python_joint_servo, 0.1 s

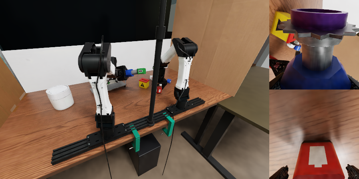R joints -5 97 53 -45 -1 9, 270 -274 38, 0 0 -100, -25 -97 0, 62. L joints -24 86 43 20 33 -98, 347 -4 204, 49 -80 -34, 46 -9 88, 54. Camera -386 284 528, 77 -37 -51, -43 -90 0
right.servo_j([-0.093, 1.691, 0.916, -0.784, -0.013, 0.154])
right.gripper.move(0.062)
left.servo_j([-0.421, 1.497, 0.754, 0.344, 0.569, -1.707])
left.gripper.move(0.054)

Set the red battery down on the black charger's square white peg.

right.gripper.move(0.027)
left.gripper.move(0.041)
